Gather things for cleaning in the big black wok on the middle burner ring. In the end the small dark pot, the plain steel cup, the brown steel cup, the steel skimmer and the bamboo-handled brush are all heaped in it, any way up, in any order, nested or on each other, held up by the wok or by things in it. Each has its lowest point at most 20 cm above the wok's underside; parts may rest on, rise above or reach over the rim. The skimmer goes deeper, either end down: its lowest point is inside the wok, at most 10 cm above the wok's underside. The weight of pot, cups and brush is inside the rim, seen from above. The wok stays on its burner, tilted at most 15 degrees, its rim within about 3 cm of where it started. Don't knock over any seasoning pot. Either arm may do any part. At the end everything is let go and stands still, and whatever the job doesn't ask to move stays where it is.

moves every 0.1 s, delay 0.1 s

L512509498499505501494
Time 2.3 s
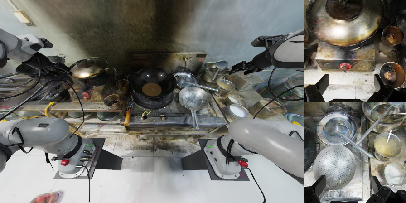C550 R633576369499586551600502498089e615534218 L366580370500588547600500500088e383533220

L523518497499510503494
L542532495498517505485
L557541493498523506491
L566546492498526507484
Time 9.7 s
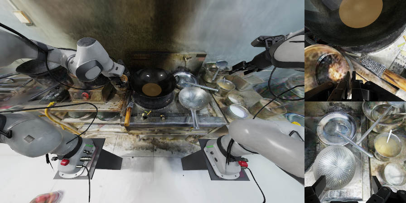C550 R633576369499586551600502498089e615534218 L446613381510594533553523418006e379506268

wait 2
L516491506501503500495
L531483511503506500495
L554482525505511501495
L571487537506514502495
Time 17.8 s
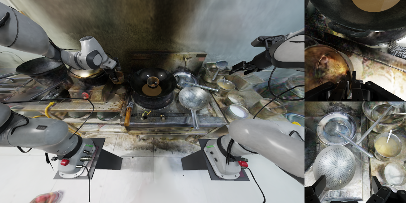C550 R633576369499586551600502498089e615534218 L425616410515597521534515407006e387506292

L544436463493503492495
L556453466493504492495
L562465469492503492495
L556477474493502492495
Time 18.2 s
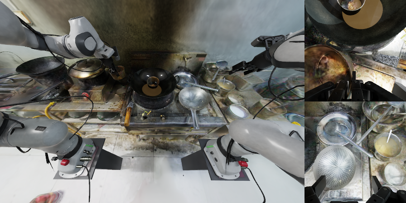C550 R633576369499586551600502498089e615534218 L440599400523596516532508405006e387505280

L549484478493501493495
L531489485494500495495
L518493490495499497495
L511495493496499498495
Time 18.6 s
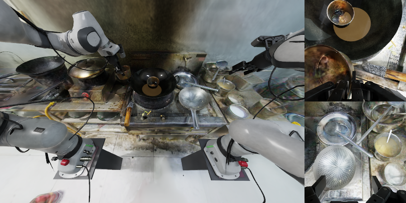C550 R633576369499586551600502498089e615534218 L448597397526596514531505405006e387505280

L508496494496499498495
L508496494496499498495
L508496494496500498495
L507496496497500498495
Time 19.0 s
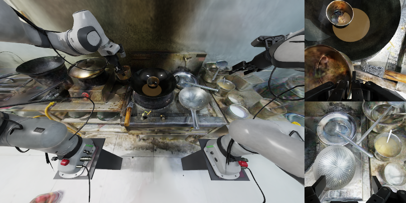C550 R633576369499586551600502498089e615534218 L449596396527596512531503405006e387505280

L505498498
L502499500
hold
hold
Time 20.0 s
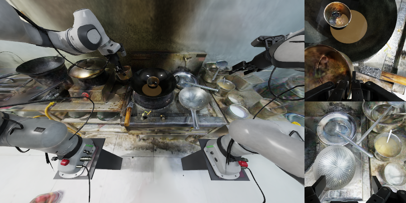C550 R633576369499586551600502498089e615534218 L452596395528595510531501405006e388505281

L560502490497502495495
L578508489496503493495
L587518490495504492495
L591525495495504491495
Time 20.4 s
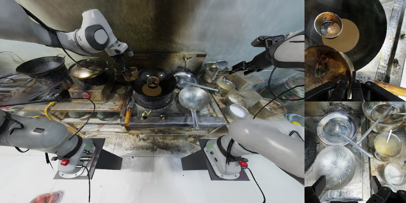C550 R633576369499586551600502498089e615534218 L473597389534594504527494404006e391506287

L591531499495503490495
L592534502495503489495
L591537506495503489495
L591538509496503489495
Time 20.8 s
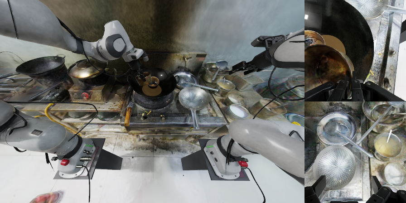C550 R633576369499586551600502498089e615534218 L495605386541591497522487403006e395509301

L587541518496502490495
L583544525497502491495
L568548528498501493495
L555550529498501494495
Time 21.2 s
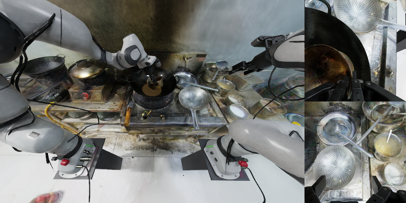C550 R633576369499586551600502498089e615534218 L518616389550586491518479404006e403518318

L538551524500501496495
L527549520
L517541514503501499495
L512533509504501500495
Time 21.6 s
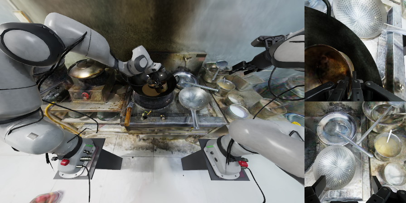C550 R633576369499586551600502498089e615534218 L527632394553584487518474405006e409528331

L508521507505501501495
L505512506506501501495
L504507505506502501524
L502505504506502501524
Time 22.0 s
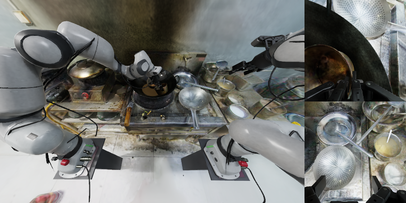C550 R633576369499586551600502498089e615534218 L528635394553584487518473405007e410531334

L497491506506502501523
L491478506506502501513
L480469510505501503506
L468465513504500505500
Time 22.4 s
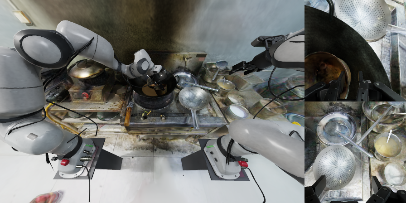C550 R633576369499586551600502498089e615534218 L528630397554583489517477404030e409530333

R507504515498503500495 L448471522504498509500
R514508530497506501495 L433480530504496512500
R526513554494511502486 L422487536504495514500
R537517572491515502489 L418492538504494516500
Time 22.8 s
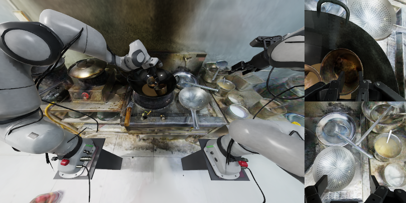C550 R635578374500586551600502495082e616528225 L514621408549587495521483404032e405525329

R545520586489518503480 L417493537504493516506
R549523594487520503489 L418492537504493516506
R549524597487520503482 L420492537504492516508
R548524599488519502492 L420491537504492517500
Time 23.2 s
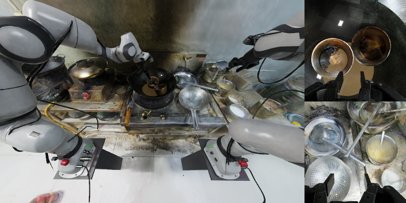C550 R648585398506591540597505476057e618511256 L488618425535594504531493405039e400523328

R547523599490517502489 L421492538503492516500
R546522598491516502500 L422493538503493514500
R545522597491517502491 L422496539503493514500
R544523595490518503494 L422499539503493514500
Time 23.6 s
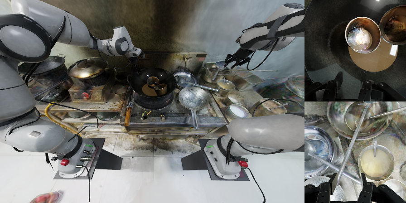C550 R659591421509594532593503463048e622506286 L468616438523597511538501407041e397522328

R543525593489518503491 L423507537503493514500
R543527592489518504500 L424515536503493515500
R538533583491517504500 L427531529503493515500
R534538574492516504500 L430543524503493514500
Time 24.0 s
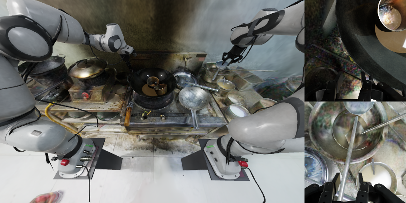C550 R671599444512597522586501449039e627514315 L443617450509598517543511411041e395523331

R524539554493513503500 L441551517503493513500
R516536538494511503500 L450554512504493512500
R509521523496508502500 L466550506504495509500
R505507514498505502500 L479543502504497507500
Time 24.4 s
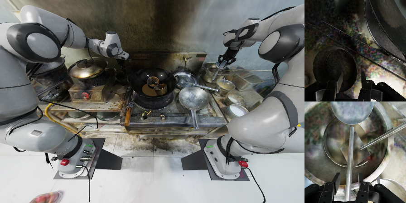C550 R677612457512598514580499440039e631525333 L426632456496598519548518414041e394527335

R503497507499504502500 L491528499503498505500
R502493503500503502500 L497515497502499503500
R502494501500503502500 L499506497
R501497500499503502500 L499503497
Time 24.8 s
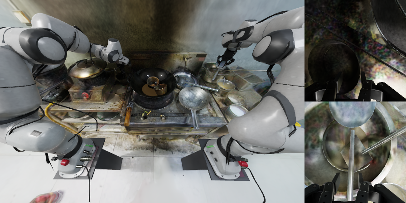C550 R677612458512598514580499439039e632528336 L424638456493598519549520415041e395529337

L498502497
L498502497
L498503496
L499502496
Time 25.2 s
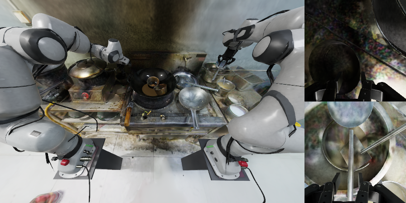C550 R677611458511599513578500438039e632529336 L424638456492598521549522415041e395529337

L499501496
L499499497
L499497498
L499497498
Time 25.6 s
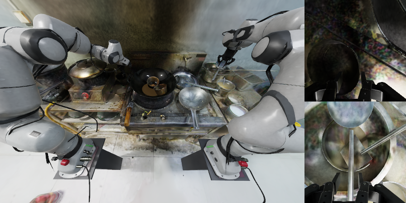C550 R677612459511599513578500438039e632529336 L424639456492597521549522415041e395529337

L499498499
hold
hold
hold
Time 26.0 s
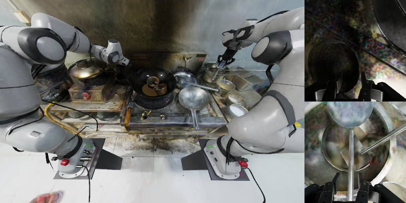C550 R677612459511599513578500438039e632529337 L424639455492597521549522416041e395529337

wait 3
R500514498 L501515500
R499528496500498500500 L502530500
R499539496500498500494 L502540501500500500495
R500544498501498500494 L503546502500500500495
R499537500502498500495 L503539504501500500495
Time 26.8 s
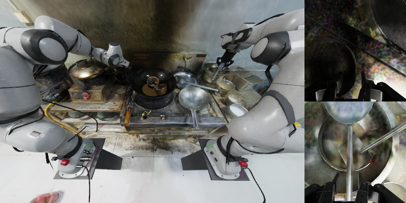C550 R677619457511599511578499438033e632530337 L423646454491598520548522415036e395530338

R499527501502498500500 L503530506
R499515501503498500468 L502518506501500500465
R499508501503498500468 L502510506501500500466
R499504501503498500468 L502505506501500500469
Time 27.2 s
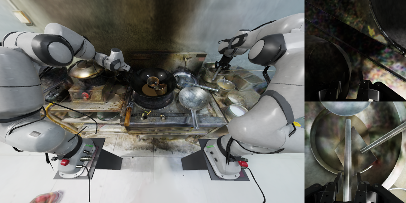C550 R677626457510599511578499437024e632532339 L424653454492597521548522415023e396533341

R499503500502497499477 L502504506501500500478
R499502500502497499485 L502504505500500500487
R499502500502497499485 L502505503499500500491
R492487495502497500485 L504488506499500500492
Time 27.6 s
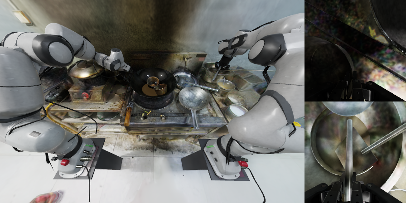C550 R678626458511599513578499438016e632531338 L424653454492597522548523415009e396533341

R485471490 L506472509499500500492
R470460480500496500490 L512448504496503502492
R458451472500494500490 L519429496493506503493
R446456460499492500490 L526419487492509503493
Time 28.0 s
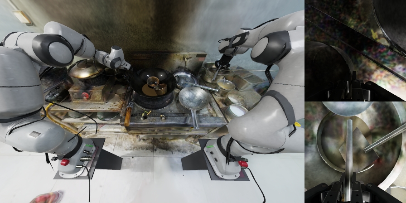C550 R673620457510598515580501440016e630527334 L426645456490597520547523415007e397532339

R440465450498490499490 L530417480491512503493
R447475449497490499490 L527431477491511502493
R456482453498492498490 L523445478491510502493
R475487467499494498490 L514466484493507501493
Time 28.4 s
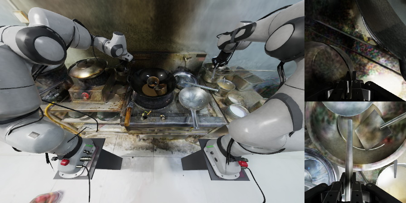C550 R655612446507599515585502447016e625518324 L434625452487598515539519410007e398528335

R490491479500497497490 L507480490495505500494
R500493489500498497490 L503489494496504499494
R504494495500499497490 L501491495497504498493
R504493498501499497490 L501491496497503498494
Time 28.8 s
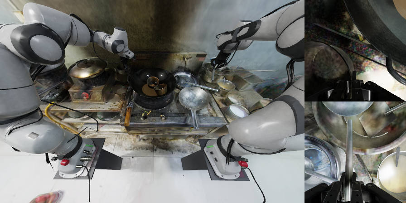C550 R651612441506599514586502449016e624515318 L435622450486598513536518409007e399527334

R504492499501499497490 L501491496497503498494
R503492499 L500491497498502499494
R502494499 L500492498
R500496499 L501494498
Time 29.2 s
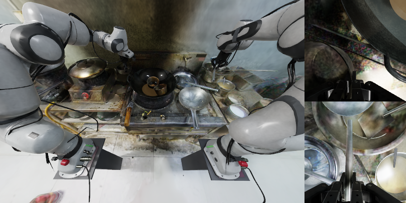C550 R652610441508599515587500450016e624514318 L435621450487598512534515407007e398526334

L501497498
hold
hold
hold
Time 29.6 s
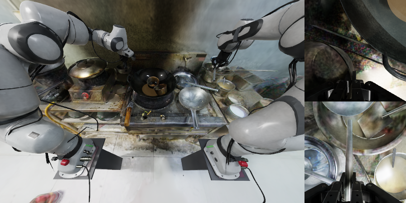C550 R652609441509599515587500450016e624514317 L436619449488599512534515407007e398526333

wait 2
L504487492498503501494
L509473483495506502493
L520457467492512503493
L529445456491515504493
L538449444490518505494
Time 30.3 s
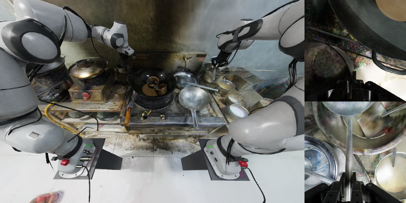C550 R652609441509599515586500450016e624514317 L440611441486599505525509404007e399524330

L544458436489519506494
L548477432488519506494
L549491431488519506494
L549507434488519506493
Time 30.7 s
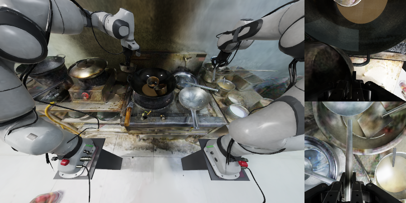C550 R652609441509599515586500450016e624514317 L454599420480598496505497400007e402520323

L549517436488519507493
L547530443489518506494
L547540450489517506494
L540551464490515506493
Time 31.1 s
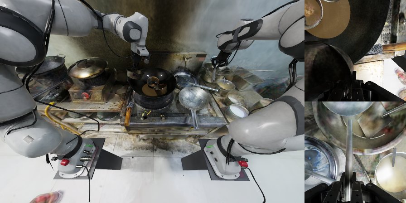C550 R652609441509599515586500450016e624514317 L470604399473596489486485402007e407521321

L535557475491514505494
L525557488494510505494
L518554497497508504494
L513547505500505502494
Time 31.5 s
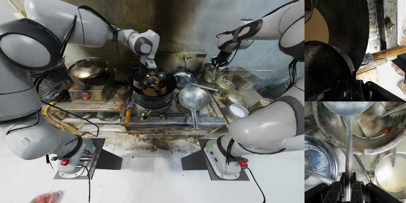C550 R652609441509599515586500450016e624514317 L478620388467593482477474406007e413526325

L512542510502503500494
L509532512503502500494
L507525511503501500494
R494500498 L505517510504501500494
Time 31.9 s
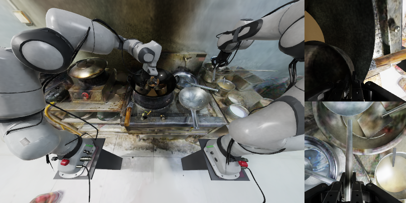C550 R652609441509599515586500450016e623514317 L480630388466592481475472407007e416529327

R487500495499498500490 L505512510504501500494
R466500487498496500490 L506503510504501500523
R448499479498494500490 L508496511504501500523
R429498469498492501490 L510483510504499500524
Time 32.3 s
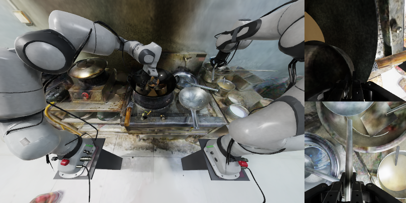C550 R646610441508599513588499452016e622513316 L481630389467593482475472407017e416530328

R416497461497490501490 L510472506504497500515
R412496455497490501490 L504469496506489501512
R413496452497489500490 L499470486507481500506
R415497452497490500490 L490480473508473499511
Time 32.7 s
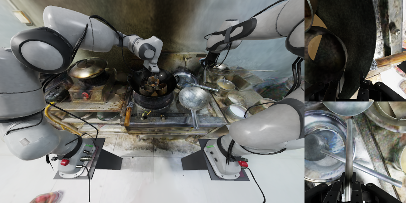C550 R619610433506599510593499462016e618511310 L483621390470594483481477405039e415527325

R417498452497490501490 L480489463509468499506
R418499454497490501490 L473500461511465499511
R419499455497490501490 L471507462512464498505
R418500456497491501490 L470512465513463497510
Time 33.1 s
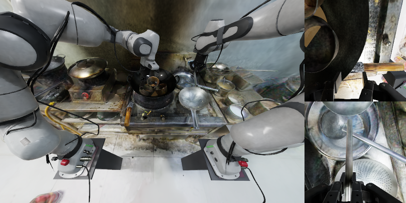C550 R588610420504600507597497474016e613509304 L479616378477596482515485402051e408518315

R417500457497491501490 L470514467513462497505
R417501458497491502490 L470516468514462496511
R417501459497491502490 L470517468514462496507
R417501460496490502490 L470517468514462496511
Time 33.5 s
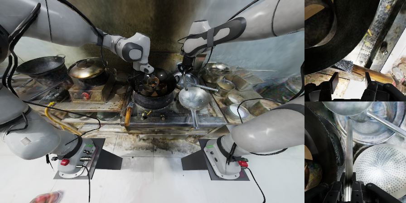C550 R565610411504600505599497484016e609509302 L473619370484597484545493411062e401511304

R415502462496490503490 L470517468513462496505
R413504465495489503490 L472516469513462495510
R411506468494489503490 L473515471514462495506
R414510471494491503490 L473517471514462495508
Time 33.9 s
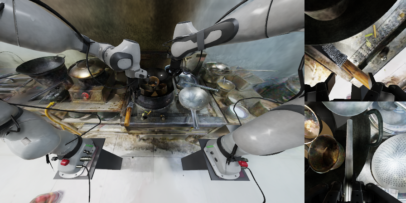C550 R539610399503600503600497496016e604510303 L466624360491599490573500432073e393507291

R418513474494493503490 L474518469514462495500
R430520479495494502490 L475522466514462495500
R439525483495494502490 L475524466514462494500
R457531489496495501490 L477526470514463494500
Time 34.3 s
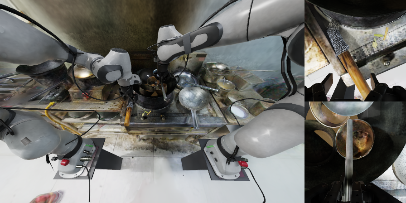C550 R517615390501600499600499504016e598513309 L459630351495600498593504463076e387505279

R469534495497496501490 L479526475515463494500
R481526500498497501490 L484527484514465495500
R487516503 L489528490513468495500
R490506504 L495520497510477496500
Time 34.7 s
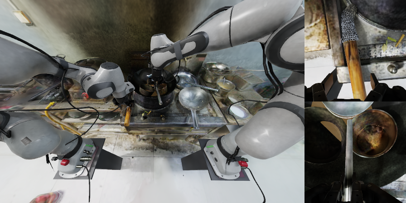C550 R512623388502600495600498508016e594516314 L453639343497600508600504497076e385506270

R492501504 L499511501507486496500
R493500503 L502503505505493497500
R494501501 L504499506504496497500
R496502500 L504498506504497497500
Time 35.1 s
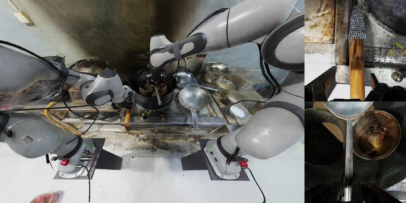C550 R510623389501600496600500508016e594517315 L451642342497599511600503507076e385506269

R498503501 L505498505504498497500
R501502501 L503499503503499498500
R502501502
hold
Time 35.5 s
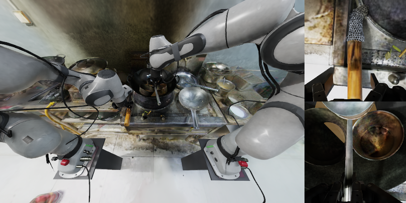C550 R509624389501600496600500508016e593517315 L452641343499599513600500509076e385506269

hold
hold
hold
hold
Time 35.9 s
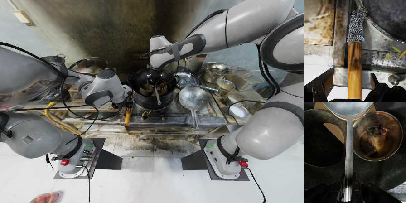C550 R510624390501600496600500508016e593517315 L452641344499599514600500509076e385506268

hold
hold
R500514498502500500490 L502517498
R500528498505501501490 L503534498
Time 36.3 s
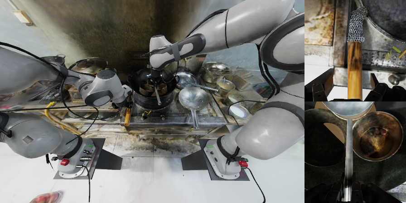C550 R509624390500600496600500509016e593517315 L452642344499599515600500509076e386506270

R501539497505501500490 L503546497499500500494
R504544496504501499490 L504553498497500500494
R505536496503502499490 L505546499496499500494
R505526497503502499490 L506537500495499499500
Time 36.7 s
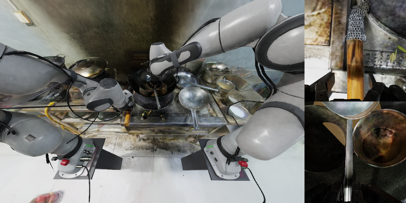C550 R508635389499600499599501510016e592518317 L451653343498598518600501507070e391506277

R505515498502503499519 L507524500496499499460
R505507498502503499519 L508514502496499499460
R505487498502503499519 L509507503497499499460
R505471498502503499510 L508504504498499499460
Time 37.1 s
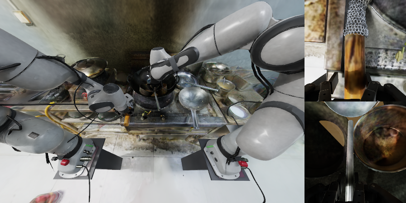C550 R508637390499600500599501510034e592519317 L452658342498599515600501508048e394506285

R516457496502503498500 L506504504498499499460
R528450493500503498500 L505504503498499499460
R552453489499503498500 L503486498498499499460
R572459486498502498500 L501469492498500499460
